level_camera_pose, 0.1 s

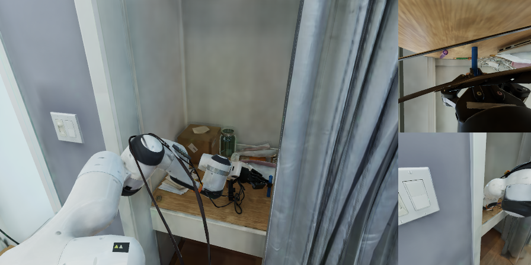R 313 686 878, 94 34 -8, 8 0 100, 18. Camera 761, -1 42 91, 100 2 0
R578671469594534492508500600018

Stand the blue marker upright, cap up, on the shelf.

R578672469594534492509500600050
